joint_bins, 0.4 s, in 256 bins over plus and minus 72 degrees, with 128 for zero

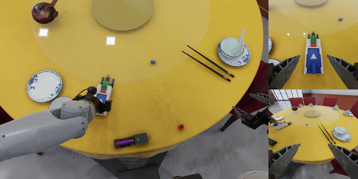R joints 6 50 -33 -119 49 7 34, 250 -402 195, 75 30 -59, 37 -93 0, 82. L joints 13 -37 27 -116 -105 12 43, 397 112 75, 51 -20 -84, -36 -93 0, 83. Camera 104 19 856, 37 -7 -93, -19 -98 0

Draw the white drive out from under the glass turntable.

128 128 128 128 128 128 128 253 130 125 128 133 129 127 126 255
